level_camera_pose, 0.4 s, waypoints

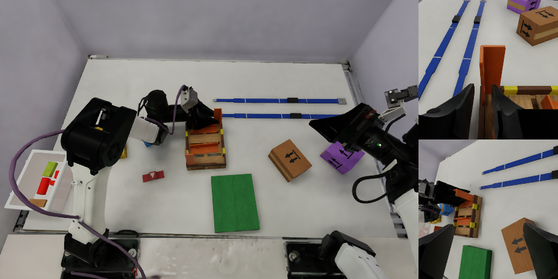R 294 490 287, -46 29 84, 74 65 17, 91. L 13 634 407, 100 0 6, 6 -1 -100, 21. Camera 706, -1 89 45, 100 1 0
R574623322454529584574565517091 L503658352600500506506499400021

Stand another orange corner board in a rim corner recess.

R574623322454530584574565517092 L499657350600499506506500400020
